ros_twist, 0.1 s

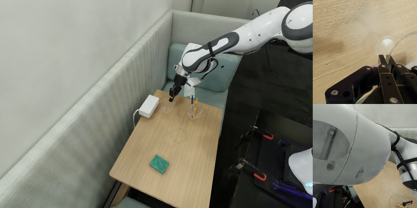R 639 -126 87, 4 47 -88, 6 88 47, 7. Camera 392 491 801, 32 -57 -76, -84 -54 5

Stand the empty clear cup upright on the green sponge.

twist: {linear: {x: -0.086, y: 0.185, z: 0.019}, angular: {x: -0.08, y: 0.00, z: 0.00}}
gripper: {position: 0.007}
